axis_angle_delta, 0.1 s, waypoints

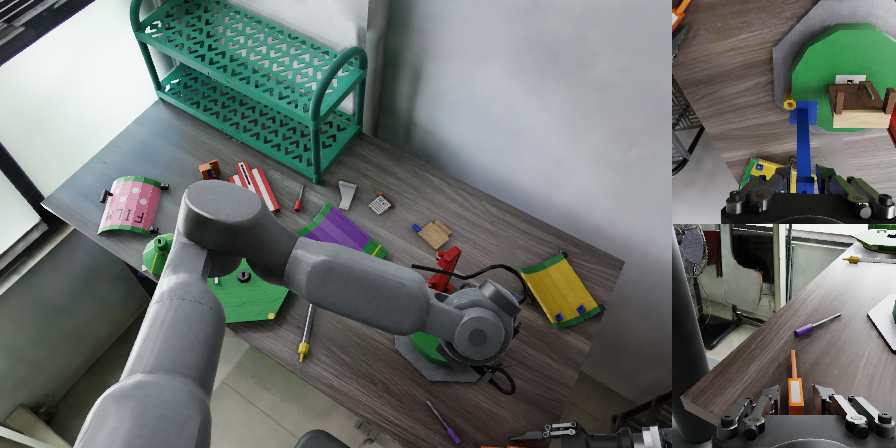R 376 -138 13, -40 77 -50, 88 47 1, 34. L 514 7 175, 50 -12 -86, 24 97 0, 26. Camera 62 53 1073, 43 28 -86, 54 -84 0

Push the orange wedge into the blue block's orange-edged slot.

right position: -0.1 -0.1 0.0; rotation: -0.16 0.85 -0.50 0.9; gripper: 0.0
left position: 0.0 0.0 0.0; rotation: 0.44 -0.86 -0.28 0.3; gripper: 2.6
